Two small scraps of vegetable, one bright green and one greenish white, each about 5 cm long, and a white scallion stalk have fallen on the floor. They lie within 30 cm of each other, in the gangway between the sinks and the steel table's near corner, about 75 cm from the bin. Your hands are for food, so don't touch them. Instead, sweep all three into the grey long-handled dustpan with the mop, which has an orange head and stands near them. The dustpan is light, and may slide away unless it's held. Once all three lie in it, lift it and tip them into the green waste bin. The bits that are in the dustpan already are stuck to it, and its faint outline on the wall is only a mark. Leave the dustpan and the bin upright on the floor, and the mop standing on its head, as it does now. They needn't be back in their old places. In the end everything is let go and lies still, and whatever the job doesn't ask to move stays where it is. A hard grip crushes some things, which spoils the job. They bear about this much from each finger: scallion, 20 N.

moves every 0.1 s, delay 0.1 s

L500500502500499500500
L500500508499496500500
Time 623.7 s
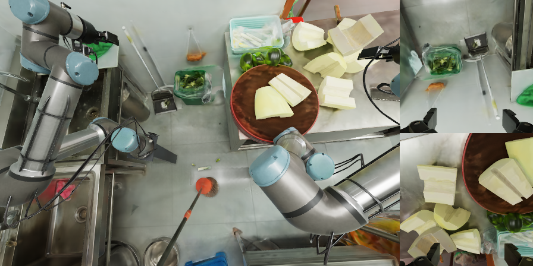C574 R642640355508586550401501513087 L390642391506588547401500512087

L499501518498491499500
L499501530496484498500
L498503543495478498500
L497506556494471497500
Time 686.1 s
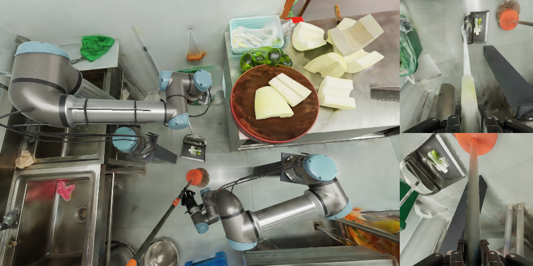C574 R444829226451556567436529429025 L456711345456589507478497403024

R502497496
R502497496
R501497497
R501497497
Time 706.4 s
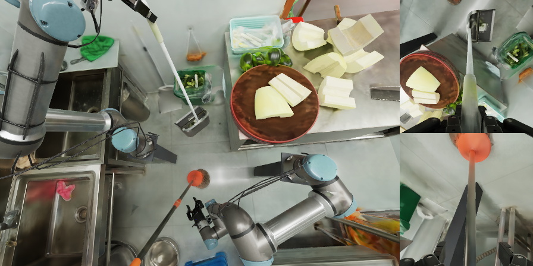C574 R458823207450555567436529429075 L453604375548587513439522576024

L532547499502505502490
L544568495503507503490
L553588490504508504490
L559606482505510504490
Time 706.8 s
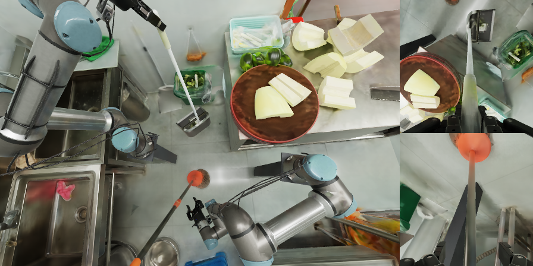C574 R458823207450555567436529429075 L460614375547587513442520579024

L560622472506511504490
L546597475504508503490
L542605467505509503490
L536613460505510503490
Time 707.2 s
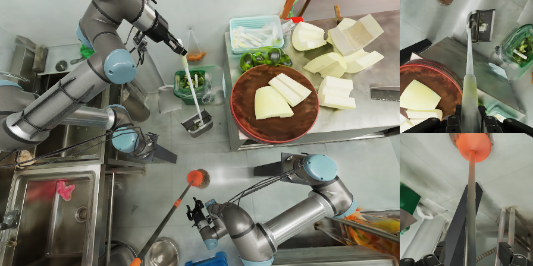C574 R458823207450555567436529429075 L473640370545589512448515584024

L531626451506511503490
L522602459505509502490
L514606455506509502490
L505607452506509501490
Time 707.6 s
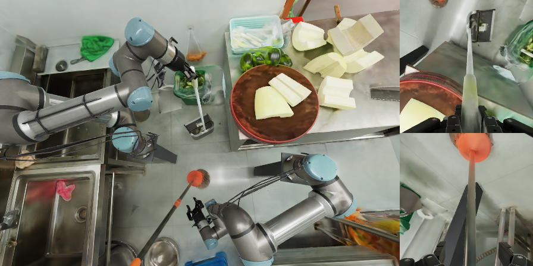C574 R458823207450555567436529429075 L481667360544589512455510589024

L497611449507510501490
L489611449507510501490
L482603454506510500490
L478589461506509500490
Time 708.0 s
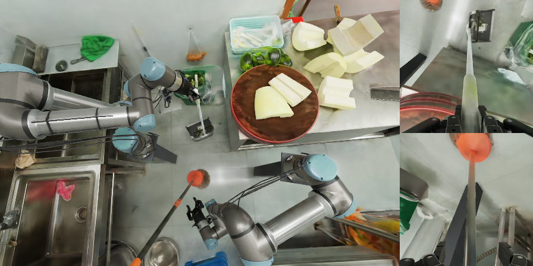C574 R458823207450555567436529429075 L482693348543589513462505592024

L478571469505507500490
L482551479504505500490
L487532487502503500490
L493518493
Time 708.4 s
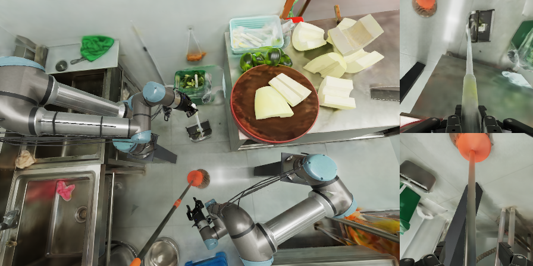C574 R458823207450555567436529429075 L477712340544589514468501595024

L496509497
L499504499
hold
hold
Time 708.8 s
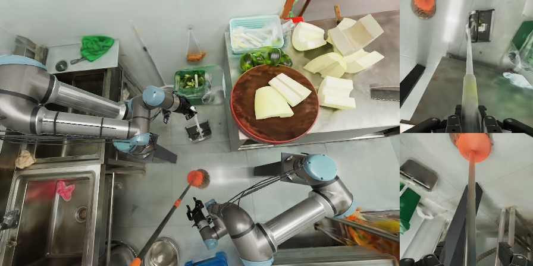C574 R458823207450555567436529429075 L476715339544589514469501595024

hold
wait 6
L500505500
L500512500
L500514500
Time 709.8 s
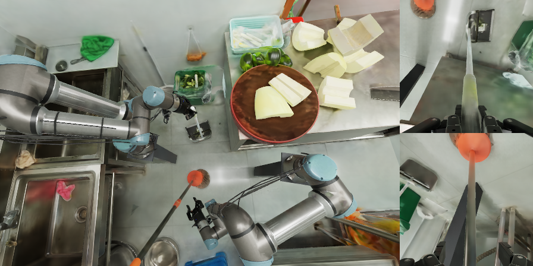C574 R458823207450555567436529429075 L476715339544589514469500595024

L499515500
L499513500
L499511500
L499508500
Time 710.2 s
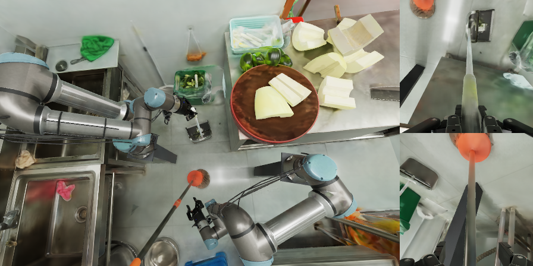C574 R458823207450555567436529429075 L476719339544589514469500595024

L500506500500500500540
L500504500500500500540
L500502500500500500540
L499502500500500500540
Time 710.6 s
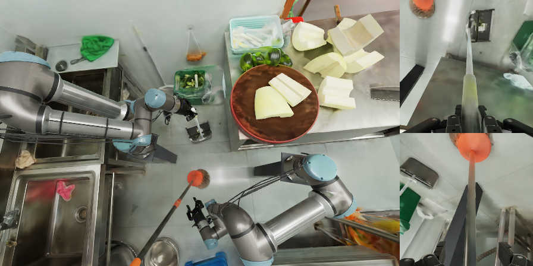C574 R458823207450555567436529429075 L476720339545588514469501595028

L499501500500500500540
L499501500500500500527
L499501500500500500511
L500500500500500500511
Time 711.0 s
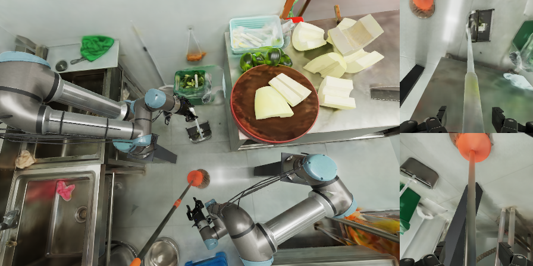C574 R458823207450555567436529429075 L476720339545588514469500595067

hold
hold
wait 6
L497495499
L494490498
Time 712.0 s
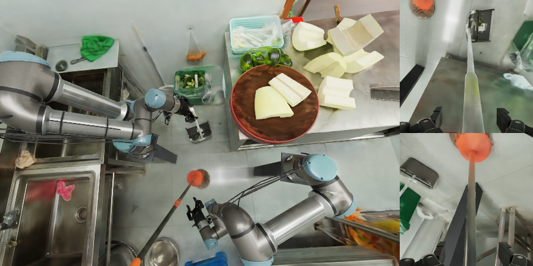C574 R458823207450555567436529429075 L476720339544588514469500595075

L493487498
L492483497
L491481497
L491482497
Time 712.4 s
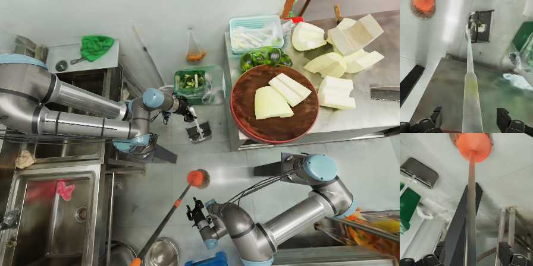C574 R458823207450555567436529429075 L474718338544589514469500595075

L491481497
L490481497
L491482497
L491482497
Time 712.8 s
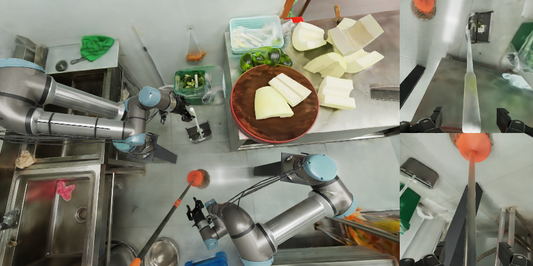C574 R458823207450555567436529429075 L472713338544589514469500595075

L490481497
L491482497
L491481497
L490480497
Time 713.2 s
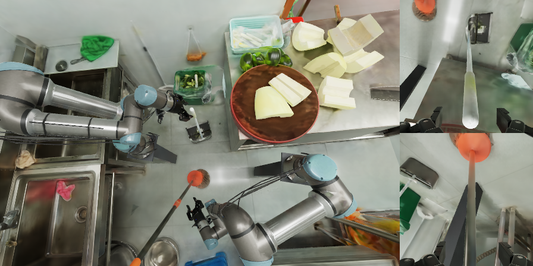C574 R458823207450555567436529429075 L470709337544589514469500595075

L491482497
L493487498
L496491499
L498495499
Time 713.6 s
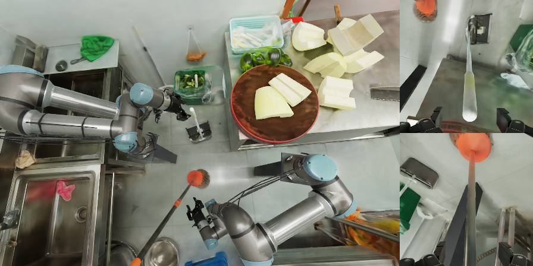C574 R458823207450555567436529429075 L468705336544589514469500595075

L499497500
hold
hold
hold
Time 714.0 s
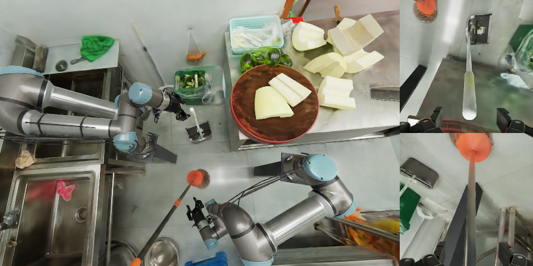C574 R458823207450555567436529429075 L467704336544588514469500595075

hold
hold
hold
hold
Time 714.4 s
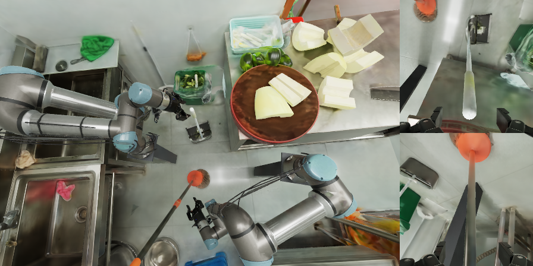C574 R458823207450555567436529429075 L467704336545588514469500595075

hold
hold
hold
hold
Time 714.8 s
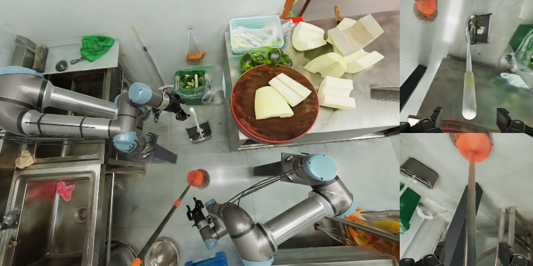C574 R458823207450555567436529429075 L467704336545588514469500595075

hold
hold
hold
hold
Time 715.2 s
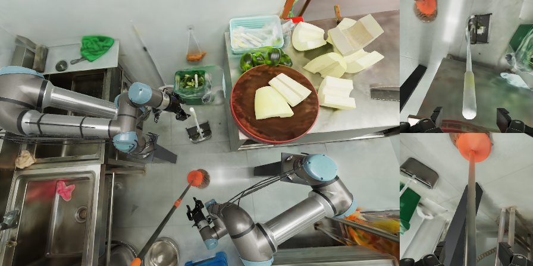C574 R458823207450555567436529429075 L467704336545588514469501595075

done
